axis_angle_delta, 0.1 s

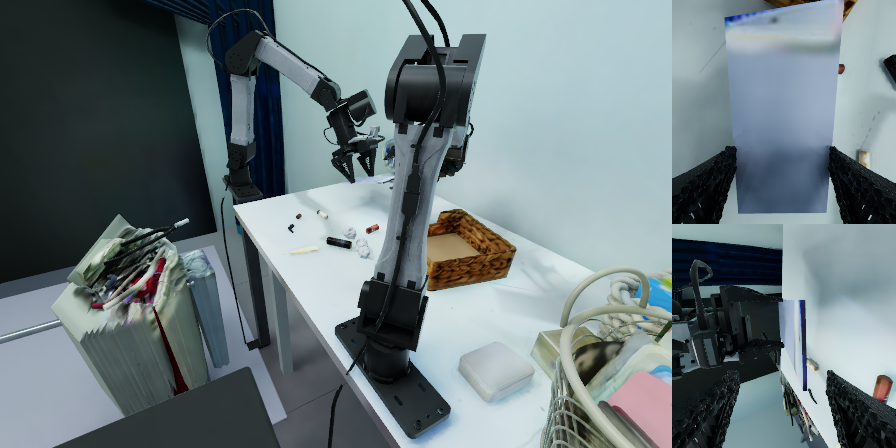R 280 -28 146, -9 90 -43, 1 -43 -90, 72. L 271 93 97, 9 -55 -83, -98 -22 4, 75. Camera -223 -653 437, 42 77 -48, 88 -48 0

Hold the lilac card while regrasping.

right rotation: 0.72 0.13 0.68 0.1; gripper: 7.1
left position: 0.1 -2.3 2.5; rotation: -0.64 -0.29 -0.72 7.0; gripper: 6.2
